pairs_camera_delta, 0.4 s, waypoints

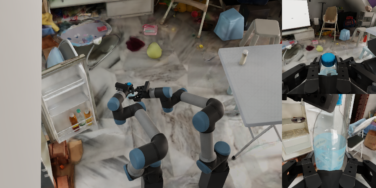R -69 1 2547, -91 5 42, 24 -75 61, 57. L -86 -60 2463, 32 -45 83, 94 26 -22, 29. Camera 2800, 0 -65 -76

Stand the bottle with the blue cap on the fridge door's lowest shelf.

R: position x=+0 y=+0 z=+0 rotation rx=+0.0 ry=-0.1 rz=+0.0 grip=+28 | L: position x=+0 y=+0 z=+0 grip=-28
